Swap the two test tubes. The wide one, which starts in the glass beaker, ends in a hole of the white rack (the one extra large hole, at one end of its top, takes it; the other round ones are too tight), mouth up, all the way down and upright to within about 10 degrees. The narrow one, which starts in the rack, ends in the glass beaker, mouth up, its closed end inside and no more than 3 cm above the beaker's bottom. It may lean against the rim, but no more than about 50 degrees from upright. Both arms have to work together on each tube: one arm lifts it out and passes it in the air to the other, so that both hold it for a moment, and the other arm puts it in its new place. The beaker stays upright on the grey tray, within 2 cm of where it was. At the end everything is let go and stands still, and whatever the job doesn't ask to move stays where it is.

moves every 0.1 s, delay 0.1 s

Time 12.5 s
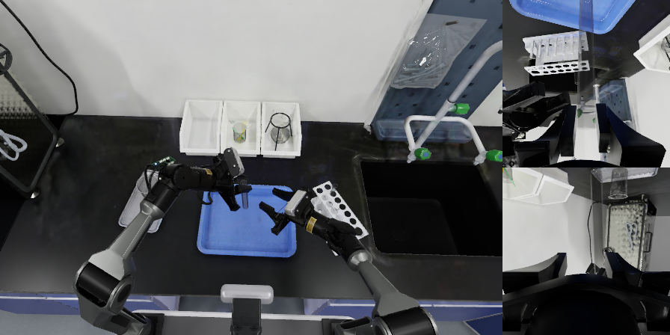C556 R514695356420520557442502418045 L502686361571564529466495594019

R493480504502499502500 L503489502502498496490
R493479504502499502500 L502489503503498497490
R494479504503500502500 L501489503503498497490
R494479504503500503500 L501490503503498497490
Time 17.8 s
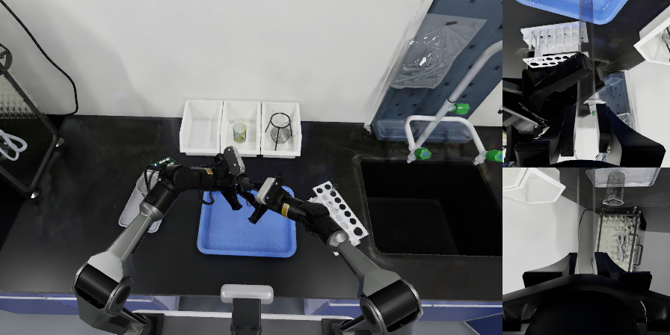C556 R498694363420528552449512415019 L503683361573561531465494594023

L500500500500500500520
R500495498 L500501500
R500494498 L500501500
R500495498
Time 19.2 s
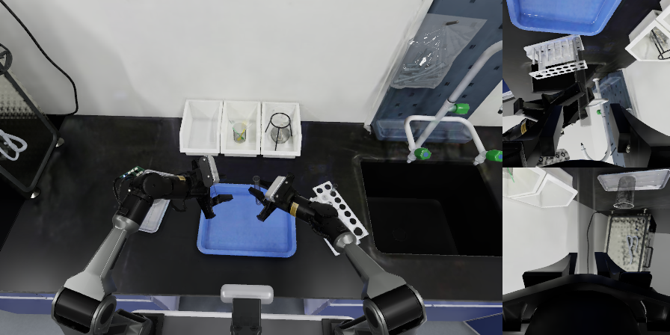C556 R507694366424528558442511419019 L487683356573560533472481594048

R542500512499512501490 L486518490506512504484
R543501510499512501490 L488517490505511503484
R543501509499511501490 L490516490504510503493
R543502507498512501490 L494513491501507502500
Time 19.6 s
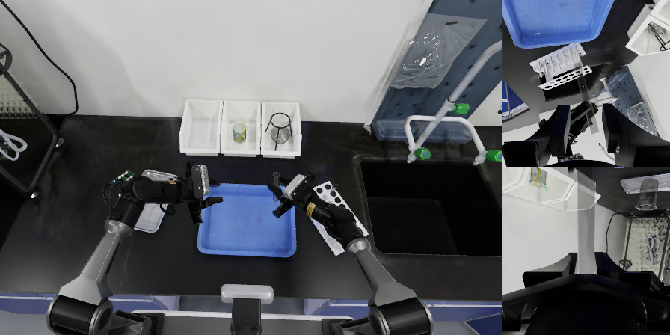C556 R521693369432527568432512428019 L481686354573560533484469594032

R544503505498512502490 L498510493498505500500
R543505504498512502490 L501508494496503499500
R544506503498512501490 L502508494494503499500
R544506501498513501490 L502509494494503499500
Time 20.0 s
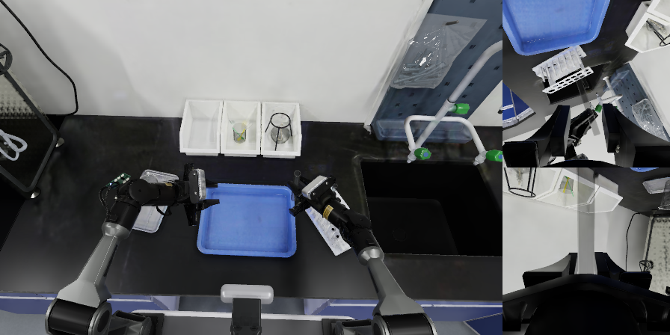C556 R536693370442526577422511438019 L480687353573560533488464592032

R543506501497513502490 L502509495494502499500
R543508498497513502490 L502508497495502499500
R544509497497513502490 L502507498496501499500
R543510496497513502490 L501505499
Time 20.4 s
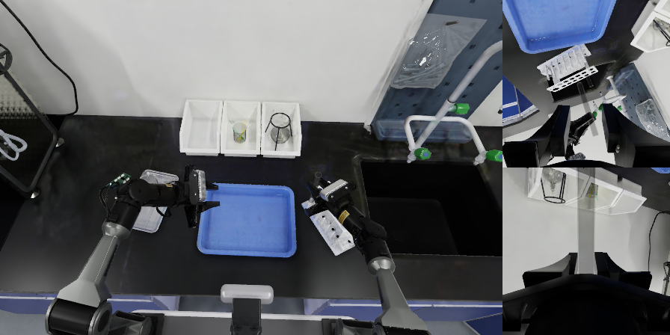C556 R551692368454525585414509450019 L480688352574560530490467594032

R543510494497513502490 L500503500
R543511492497514503490
R542511491497514503490
R542512489496514503490
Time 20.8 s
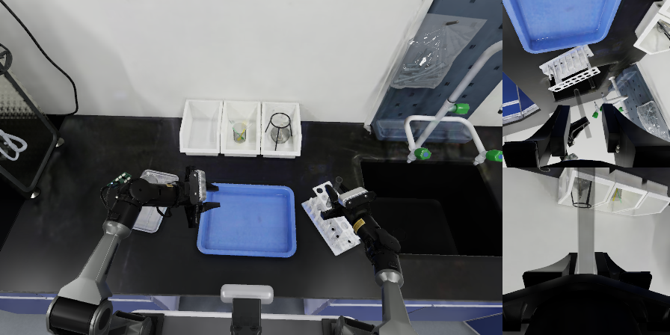C556 R565693365468525591407508465019 L480689352574561528490469594032

R542513487496515504490
R540514486496514504490
R538515486497514504490
R534515486497513504490
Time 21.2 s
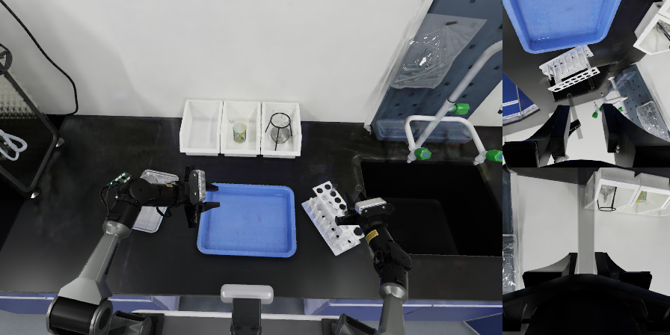C556 R579694359483524595402506481019 L480689352574561528489469594032

R529515488497512503490
R525513490497510504490
R518512495496507504490
R514515497496505504490
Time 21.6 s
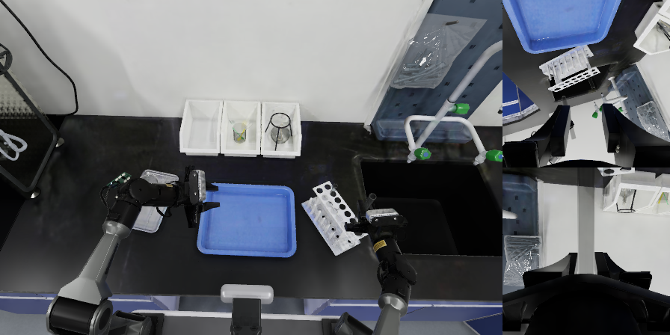C556 R587696354494524597400506493019 L480689352574561528489469594032

R511518498496504503490
R511519498496504503490
R510517499497504503490
R510515500498504503490
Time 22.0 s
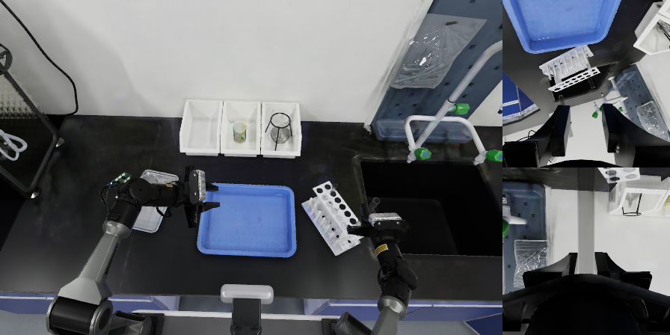C556 R590698352498525597400504497019 L480689352574561528489469594032

R510515500498504503490
R510515499498504503490
R509514500497503503490
R506512501497502503490
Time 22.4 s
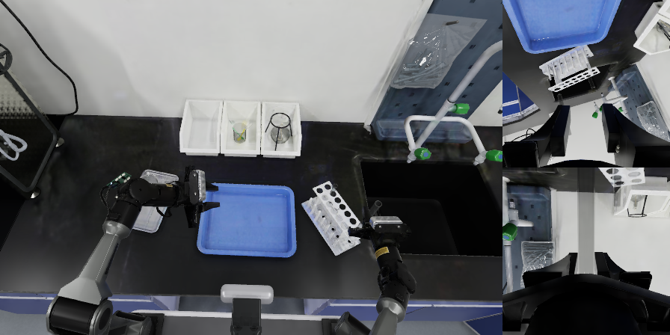C556 R592700351502525597400504501019 L480689352574561528489469594032

R504510502497501503490
R503510503497500503490
R504509503498500503490
R504509503498500503490
R502509503498500502490
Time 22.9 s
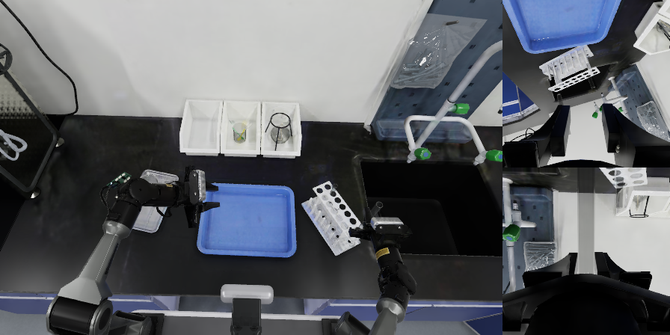C556 R592701350502525597400504501019 L480689352574561528489469594032

R501507502
R501505501
R500502501
hold
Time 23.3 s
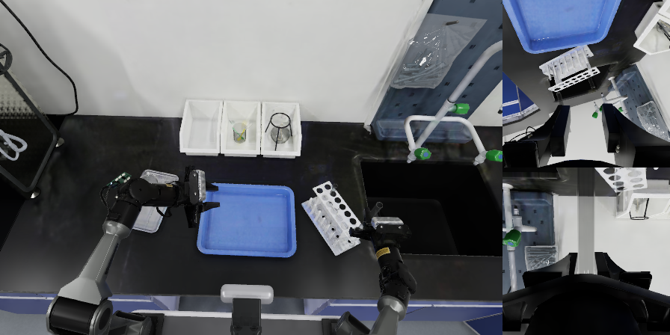C556 R593703351502526596400502502019 L480689352574561528489469594032

hold
hold
R498504501
R498507502499500501490
R499513502
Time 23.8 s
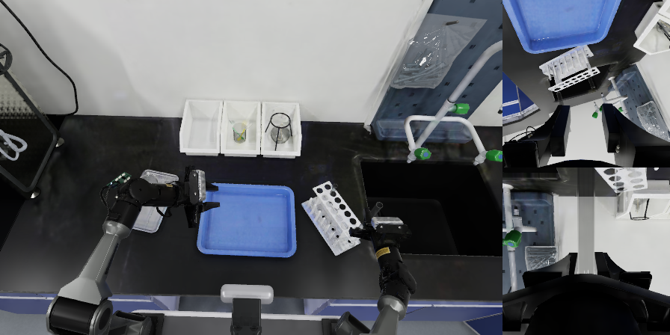C556 R593703351502526597400502501019 L480689352574561528489469594032

R500518501
R501527501
R500532500
R498533500
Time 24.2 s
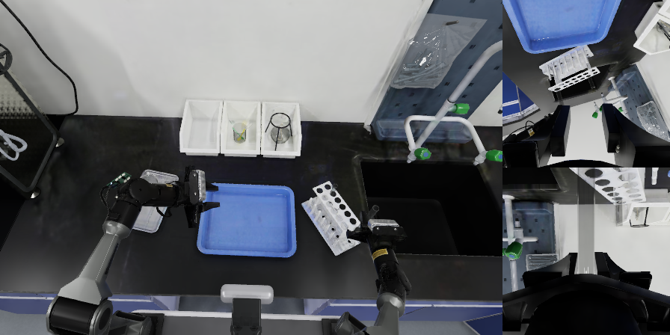C556 R593711351503529596400500503019 L480689352574561528489469594032

R496527501503498499490
R495520502504497498490
R494512502505497498490
R493507502505496498490
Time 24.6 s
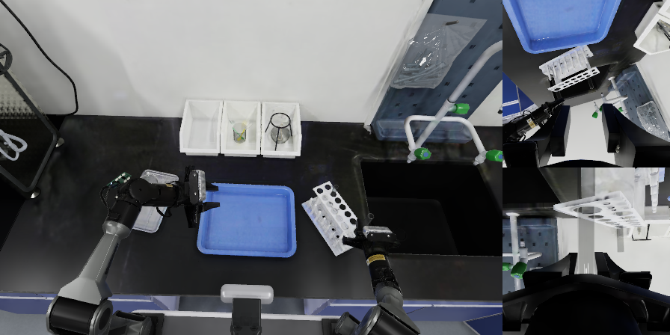C556 R594724351504532595400499504019 L480689352574561528489469594032

R493504502505496499490
R492501502505496499490
R492499502506496499490
R492497502506496498490
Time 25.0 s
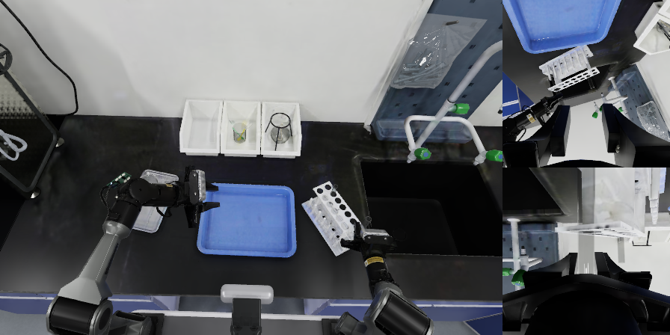C556 R594729351504533594400499505019 L480689352574561528489469594032

R491497502506495498490
R491498501505495499490
R490499500504495499490
R491499499503496499490
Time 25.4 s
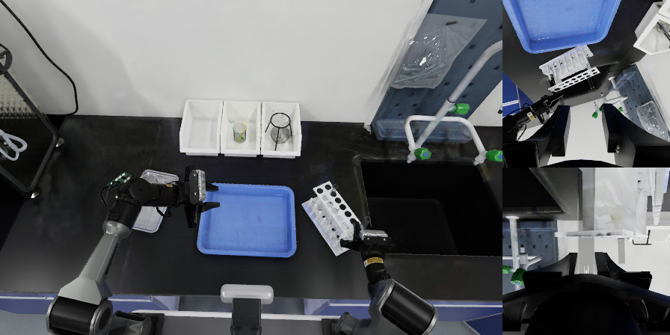C556 R594730352504529596400500504019 L480689352574561528489469594032

R491498498502496500490
R491499498501496500490
R491499498501496500490
R491499498501496500490
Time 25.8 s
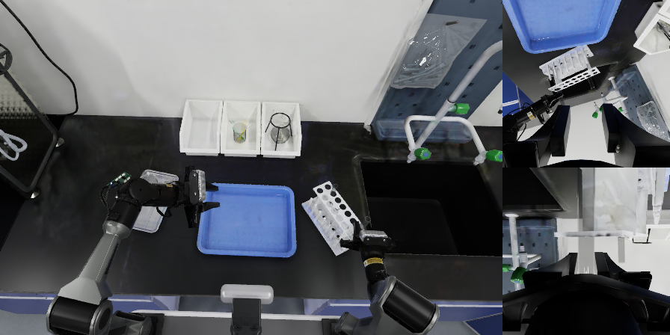C556 R594730352504528596400500504019 L480689352574561528489469594032

R492499498501497500490
R493499499
R495499499
R497499500
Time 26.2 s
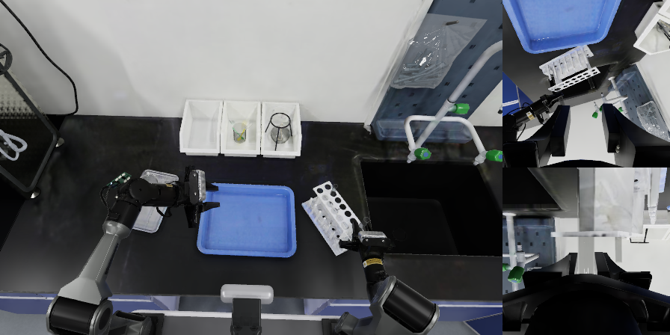C556 R593730352503528596400501502019 L480689352574561528489469594032

R498499500
hold
hold
hold
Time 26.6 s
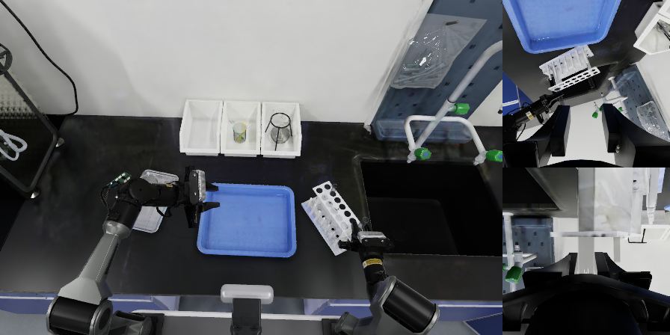C556 R592730352502527596400501501019 L480689352574561528489469594032

R500499500500500500528
R500499500500500500528
R500499501500500500519
R502497502
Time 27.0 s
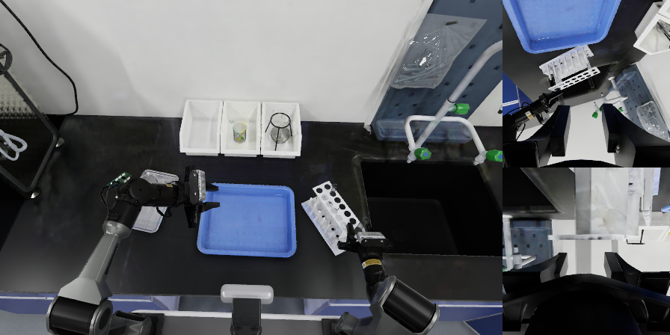C556 R592731351501529596400500501044 L480689352574561528489469594032

R502496502
R502496502
R502496502
R502483502503500499500
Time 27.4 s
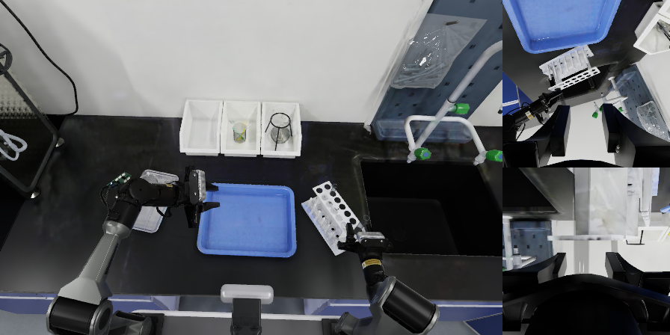C556 R592731351501529596400500501046 L480689352574561528489469594032

R502469501504500499500
R501453501504500500500
R502445500504501501500
R499445507503502502500
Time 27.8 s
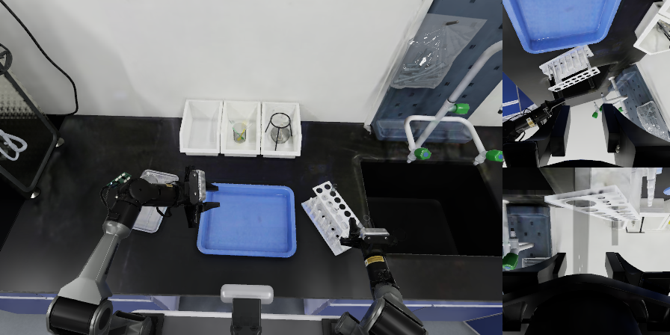C556 R591719352500523597400502499046 L480689352574561528489469594032

R496448515503504502500
R492464526502505502500
R490478532502506502500
R491487534501507503500
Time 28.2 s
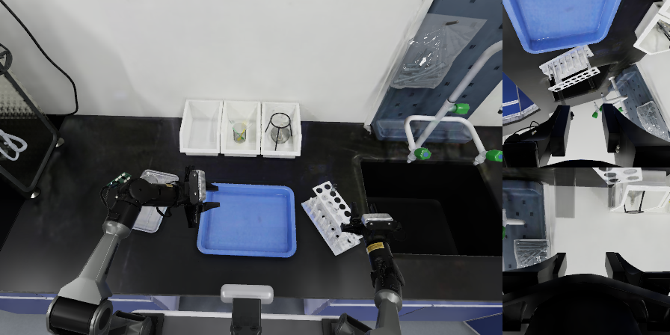C556 R587702357499518598400503499046 L480689352574561528489469594032

R491499537499508502500
R489506538498507502500
R488509536498506500500
R489518531497504500500
